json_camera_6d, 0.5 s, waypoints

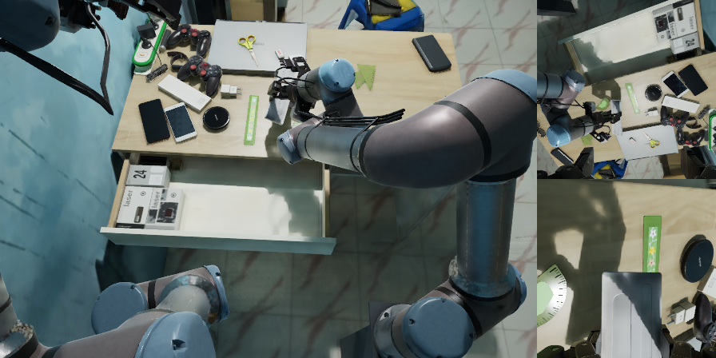R 37 -236 1140, -41 0 91, -87 -31 -39, 59. L -180 -247 579, 23 7 97, -93 -28 24, 87. Camera 997, -2 -45 -89
{"right": {"position": [0.037, -0.236, 1.140], "rotation": [-0.284, 0.950, -0.127, -0.868, -0.311, -0.387], "gripper": 0.059}, "left": {"position": [-0.180, -0.247, 0.579], "rotation": [-0.290, 0.957, 0.004, -0.928, -0.283, 0.242], "gripper": 0.087}}

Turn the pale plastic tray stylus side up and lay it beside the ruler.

{"right": {"position": [0.012, -0.216, 1.031], "rotation": [-0.583, 0.783, -0.219, -0.346, -0.483, -0.804], "gripper": 0.018}, "left": {"position": [-0.108, -0.262, 0.757], "rotation": [-0.557, 0.800, -0.222, -0.589, -0.193, 0.785], "gripper": 0.076}}
